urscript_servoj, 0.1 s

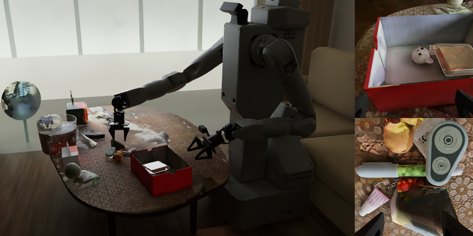R joints -46 -28 51 63 23 -46 74, 711 -170 80, 6 13 -99, 91 -40 0, 58. L joints -31 3 2 -125 4 27 0, 438 248 138, 92 2 -40, 2 -100 1, 89. Camera 1034 1712 892, -31 -89 -34, -94 33 0
servoj([-0.8109, -0.4801, 0.8844, 1.1032, 0.4091, -0.8104, 1.2907]) # right
rq_move(91) # right
servoj([-0.5496, 0.0468, 0.0404, -2.1887, 0.0682, 0.4736, -0.0035]) # left
rq_move(2) # left

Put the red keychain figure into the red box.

servoj([-0.8065, -0.4769, 0.8823, 1.1026, 0.4079, -0.8167, 1.2861]) # right
rq_move(92) # right
